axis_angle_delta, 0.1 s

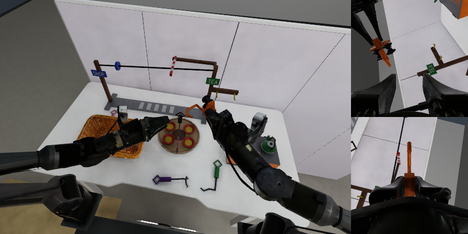R 234 -82 374, 81 58 -10, -5 24 97, 15. L 220 51 322, 63 -78 -4, 25 24 -94, 38. Camera -95 -26 758, 62 8 -78, 17 -98 3

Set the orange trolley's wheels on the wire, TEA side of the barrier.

right position: 0.9 0.2 0.0; rotation: -0.88 -0.37 -0.31 7.3; gripper: 0.0
left position: -0.1 1.5 -1.8; rotation: 0.96 -0.23 0.14 12.9; gripper: 3.9
